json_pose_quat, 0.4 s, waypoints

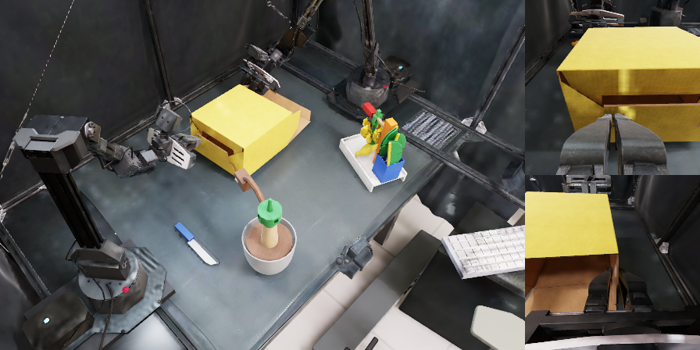R 248 -140 70, 1 92 -39, 100 0 3, 3. L 174 89 104, 9 -92 -39, -100 -9 -2, 0. Camera -510 512 918, 45 -44 -78, -71 -71 0
{"right": {"position": [0.248, -0.140, 0.070], "rotation": [0.382, -0.581, -0.596, -0.401], "gripper": 0.003}, "left": {"position": [0.174, 0.089, 0.104], "rotation": [0.367, 0.613, -0.566, 0.412], "gripper": 0.000}}

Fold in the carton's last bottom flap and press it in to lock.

{"right": {"rotation": [0.381, -0.581, -0.597, -0.400], "gripper": 0.000}, "left": {"position": [0.174, 0.079, 0.098], "rotation": [0.363, 0.621, -0.566, 0.402]}}
